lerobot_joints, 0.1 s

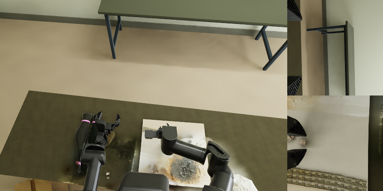R joints -50 -31 80 -99 16 69 65, 405 -135 52, 0 0 -100, 100 -6 0, 26. L joints -2 10 -4 -91 7 12 -4, 594 224 148, 96 -14 -26, -15 -99 -1, 105. Camera 27 4 1374, 50 0 -87, 0 -100 1
{"right_j1.pos": -50.4, "right_j2.pos": -31.1, "right_j3.pos": 80.4, "right_j4.pos": -99.2, "right_j5.pos": 15.8, "right_j6.pos": 69.2, "right_j7.pos": 65.1, "right_grip.pos": 25, "left_j1.pos": -2.0, "left_j2.pos": 9.9, "left_j3.pos": -3.6, "left_j4.pos": -90.6, "left_j5.pos": 7.2, "left_j6.pos": 11.8, "left_j7.pos": -4.3, "left_grip.pos": 100}

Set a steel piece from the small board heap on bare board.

{"right_j1.pos": -49.5, "right_j2.pos": -30.7, "right_j3.pos": 80.1, "right_j4.pos": -98.6, "right_j5.pos": 15.8, "right_j6.pos": 69.3, "right_j7.pos": 63.9, "right_grip.pos": 24, "left_j1.pos": -2.0, "left_j2.pos": 9.9, "left_j3.pos": -3.6, "left_j4.pos": -90.6, "left_j5.pos": 7.2, "left_j6.pos": 11.8, "left_j7.pos": -4.3, "left_grip.pos": 100}
